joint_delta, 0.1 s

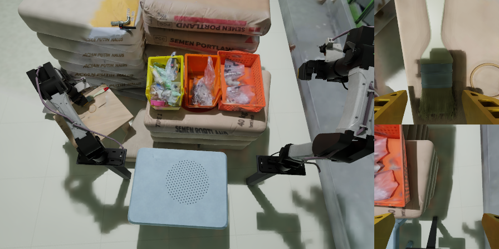R joints -13 77 97 -84 -7 -11, 273 -442 295, 45 3 -89, 1 -100 -3, 94. L joints 37 155 102 -37 15 87, 385 645 -170, 15 -20 -97, -77 -64 1, 57. Camera -237 22 954, 40 0 -92, 5 -100 2

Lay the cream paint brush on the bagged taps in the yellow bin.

L487515507511499482500
